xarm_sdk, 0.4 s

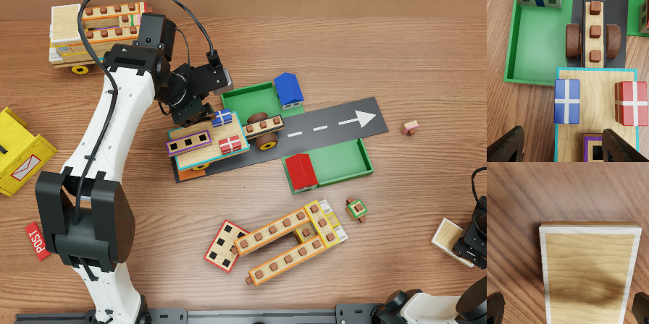R 165 -439 41, 2 -3 -100, -80 60 -3, 87. L 420 102 160, 16 -49 -86, -95 -30 0, 54. Camera 31 40 899, 34 -1 -94, -2 -100 0
right.set_servo_cartesian([165.3, -438.7, 41.0, -178.3, -0.8, -126.7])
right.set_gripper_position(791)
left.set_servo_cartesian([419.8, 102.0, 159.7, -179.9, -30.8, -72.4])
left.set_gripper_position(487)

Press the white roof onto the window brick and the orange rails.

right.set_servo_cartesian([159.1, -429.3, 20.3, -180.1, -0.5, -125.7])
right.set_gripper_position(795)
left.set_servo_cartesian([419.8, 102.0, 159.7, -179.8, -30.8, -72.5])
left.set_gripper_position(494)
